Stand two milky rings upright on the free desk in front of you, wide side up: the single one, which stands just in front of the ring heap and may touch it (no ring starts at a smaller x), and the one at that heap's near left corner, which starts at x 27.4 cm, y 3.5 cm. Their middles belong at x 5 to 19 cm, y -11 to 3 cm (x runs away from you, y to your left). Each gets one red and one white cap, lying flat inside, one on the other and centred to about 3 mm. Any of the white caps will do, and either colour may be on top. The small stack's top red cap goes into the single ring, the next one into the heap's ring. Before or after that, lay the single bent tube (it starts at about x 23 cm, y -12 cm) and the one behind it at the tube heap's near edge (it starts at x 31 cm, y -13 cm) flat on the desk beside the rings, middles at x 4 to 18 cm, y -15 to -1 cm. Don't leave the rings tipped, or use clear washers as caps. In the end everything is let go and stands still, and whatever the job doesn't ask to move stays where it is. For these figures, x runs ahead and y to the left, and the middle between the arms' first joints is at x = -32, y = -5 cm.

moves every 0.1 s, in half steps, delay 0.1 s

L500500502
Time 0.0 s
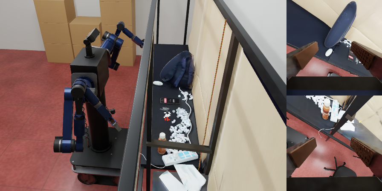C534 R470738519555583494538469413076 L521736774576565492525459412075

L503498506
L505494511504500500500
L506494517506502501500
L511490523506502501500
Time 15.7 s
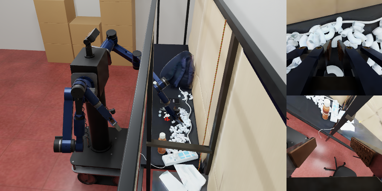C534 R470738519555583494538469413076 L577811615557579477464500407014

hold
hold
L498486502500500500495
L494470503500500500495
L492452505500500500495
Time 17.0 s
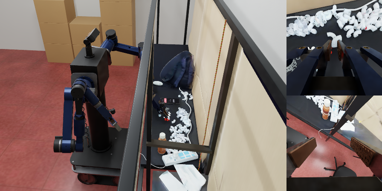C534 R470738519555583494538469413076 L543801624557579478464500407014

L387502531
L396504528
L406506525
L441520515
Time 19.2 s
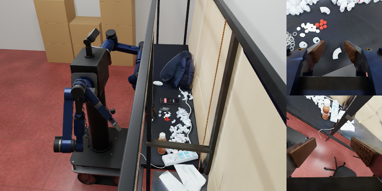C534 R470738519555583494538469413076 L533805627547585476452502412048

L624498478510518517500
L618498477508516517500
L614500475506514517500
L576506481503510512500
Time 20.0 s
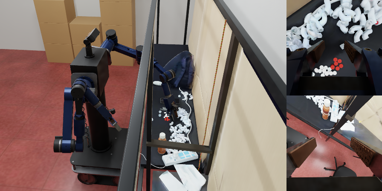C534 R470738519555583494538469413076 L564806620530593476437500422048

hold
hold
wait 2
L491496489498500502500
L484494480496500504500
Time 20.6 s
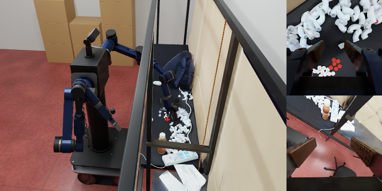C534 R470738519555583494538469413076 L563807619529593476437499422048

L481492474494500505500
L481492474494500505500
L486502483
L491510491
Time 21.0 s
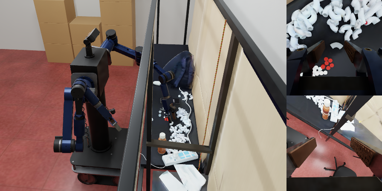C534 R470738519555583494538469413076 L560806614526593473438495422048

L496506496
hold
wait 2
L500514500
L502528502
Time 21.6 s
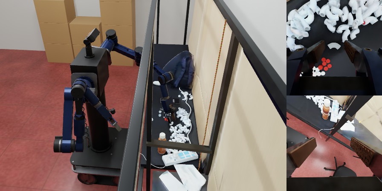C534 R470738519555583494538469413076 L559807614526593473438495422048

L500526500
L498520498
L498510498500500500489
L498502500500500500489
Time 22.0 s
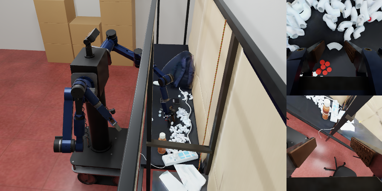C534 R470738519555583494538469413076 L559812614526593473438495422046

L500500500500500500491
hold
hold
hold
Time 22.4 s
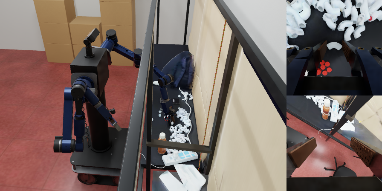C534 R470738519555583494538469413076 L559812614526593473437495422037

hold
L500484500500500500495
L500470500500500500495
L483464506500500500495
L467464514500500500509
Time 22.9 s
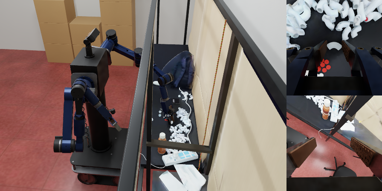C534 R470738519555583494538469413076 L556808614525593473438494422036

L435480529
L406498543
L416508538
L437510529
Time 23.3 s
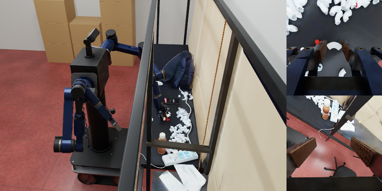C534 R470738519555583494538469413076 L540806620526593473437495422036

L466522516
L489534505
L496530500
L496518498
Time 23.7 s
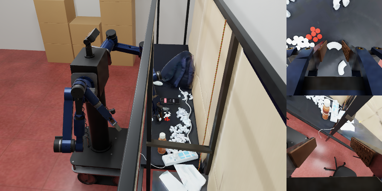C534 R470738519555583494538469413076 L536811623526593473437495422036

L498508500500500500516
L500502500500500500516
L500500500500500500511
hold
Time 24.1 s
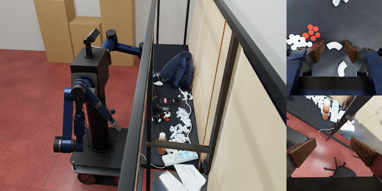C534 R470738519555583494538469413076 L536812623526593473437495422050

hold
hold
L500484500
L500468500
L507466507497482506470
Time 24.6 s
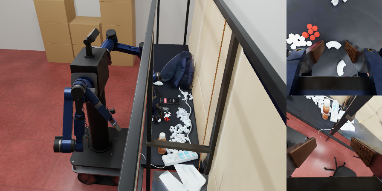C534 R470738519555583494538469413076 L535809622526593473437495422050

L516470516494462515470
L525484527491438523479
L532496537487418530500
L533502541487412532500
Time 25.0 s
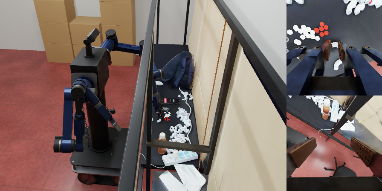C534 R470738519555583494538469413076 L540805628521595477479481404018

L533502541489412529500
L533502541493410527500
L535502540495410527500
L533502541495410527500
